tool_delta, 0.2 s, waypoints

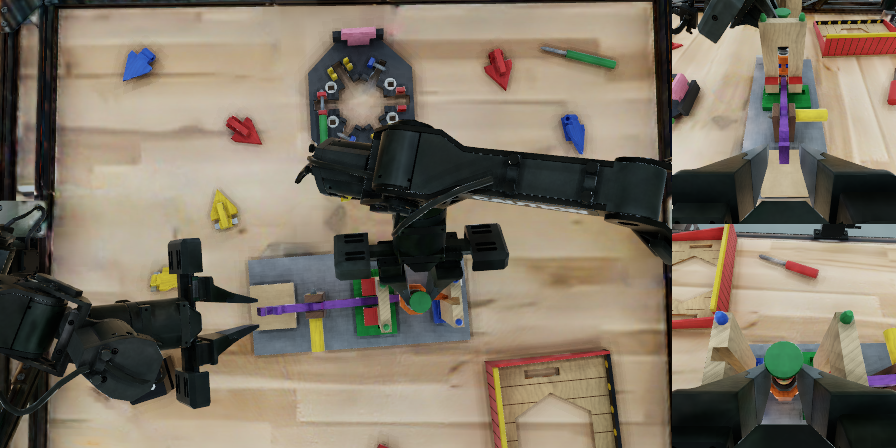R 73 746 -46, 6 70 -71, -100 1 -7, 19. L -129 751 -68, 82 57 6, 7 1 -100, 26. Camera 870, -3 100 5, 100 3 0

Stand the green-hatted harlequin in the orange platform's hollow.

R497499503500500499481 L500500500500500500501
